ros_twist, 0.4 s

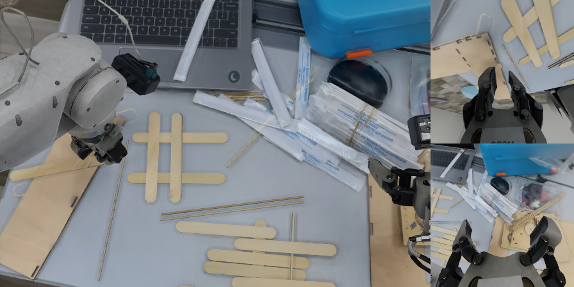R 454 -235 144, 81 13 -58, 16 -99 0, 126. L 488 201 42, 1 1 -100, -61 -79 -1, 25. Camera 116 29 1023, 37 1 -93, 2 -100 0

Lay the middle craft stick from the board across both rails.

right_twist: {linear: {x: 0.000, y: 0.000, z: 0.000}, angular: {x: 0.00, y: 0.00, z: 0.00}}
right_gripper: {position: 0.126}
left_twist: {linear: {x: -0.016, y: 0.101, z: -0.004}, angular: {x: 0.01, y: 0.00, z: -0.95}}
left_gripper: {position: 0.024}
